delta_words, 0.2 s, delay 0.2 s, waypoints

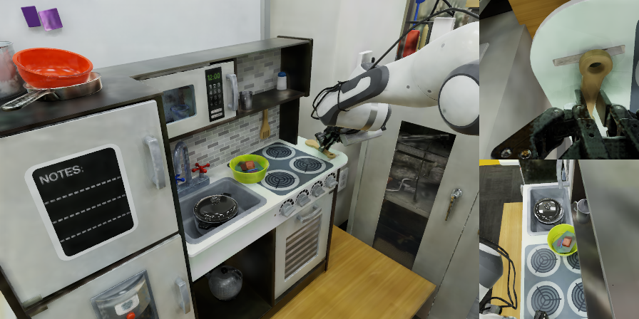R 275 496 972, -19 88 43, -91 0 -42, 18. Camera 584, -2 48 88, 100 4 0

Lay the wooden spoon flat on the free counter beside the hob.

R left 1 up 1 near 1 tipaway 0 open 22
